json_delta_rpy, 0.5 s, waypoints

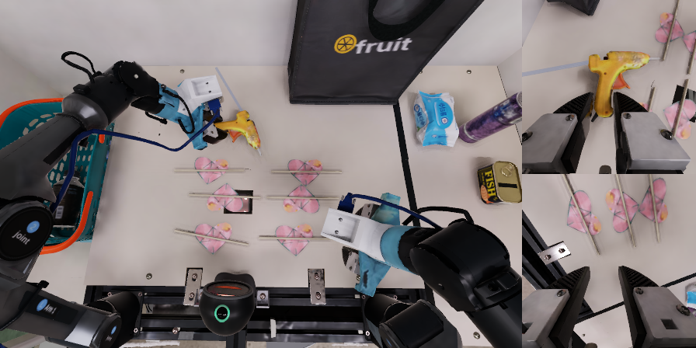R 156 -208 91, 11 5 -99, 93 -35 9, 49. L 420 85 46, 13 -49 -86, -95 -31 2, 31. Camera 143 -25 585, 28 1 -96, 1 -100 -1

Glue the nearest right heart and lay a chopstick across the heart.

{"right": {"position": {"x": 0.4, "y": -5.9, "z": 0.8}, "rotation": {"roll": 2.6, "pitch": -1.3, "yaw": -5.9}, "grip": 0.52}, "left": {"grip": 0.00}}
